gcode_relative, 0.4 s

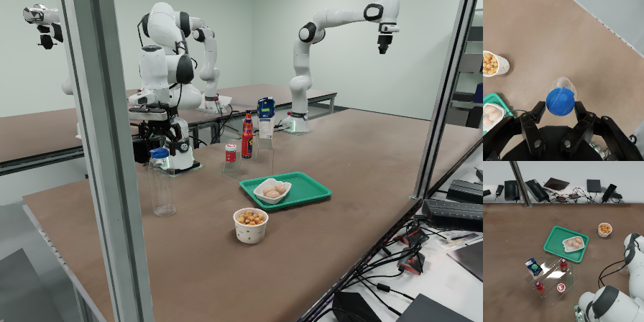R 324 -280 228, 1 -1 -100, -81 -59 0, 64. Camera 1285 -834 614, -66 66 -36, 71 71 1

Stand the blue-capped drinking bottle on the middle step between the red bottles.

G91 G1 X-0.4 Y0.1 Z0.0 A0.0 B0.0 C0.0 S64.4
